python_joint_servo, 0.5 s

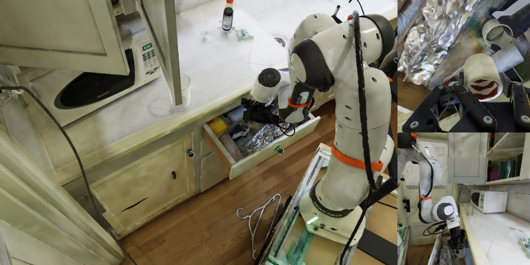R joints -9 22 -31 -145 -69 183 100, 384 -265 -93, 13 -27 -95, 93 38 1, 54. Camera 166 532 1011, 28 -44 -85, -84 -54 0
arm.servo_j([-0.162, 0.376, -0.544, -2.536, -1.196, 3.194, 1.738])
arm.gripper.move(0.054)

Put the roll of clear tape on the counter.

arm.servo_j([-0.174, 0.223, -0.519, -2.647, -1.141, 3.098, 1.661])
arm.gripper.move(0.014)
